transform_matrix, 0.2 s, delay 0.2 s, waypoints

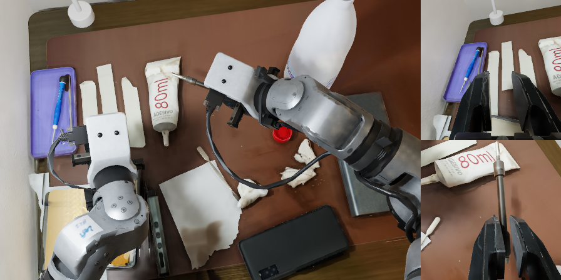R 382 -55 80, 52 42 -74, 79 -58 22, 11. L 355 137 105, 89 13 -44, 3 -97 -23, 22. Camera 105 29 712, 31 -7 -95, -21 -98 0
right matrix: 0.337 0.785 0.519 0.382 0.696 -0.579 0.424 -0.055 0.634 0.218 -0.742 0.080; gripper: 0.011
left matrix: 0.457 0.031 0.889 0.355 -0.189 -0.973 0.131 0.137 0.869 -0.228 -0.439 0.105; gripper: 0.022

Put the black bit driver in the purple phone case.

right matrix: 0.114 0.927 0.356 0.376 0.787 -0.303 0.537 -0.022 0.606 0.219 -0.765 0.090; gripper: 0.000
left matrix: 0.317 -0.141 0.938 0.331 -0.444 -0.896 0.015 0.088 0.838 -0.421 -0.346 0.107
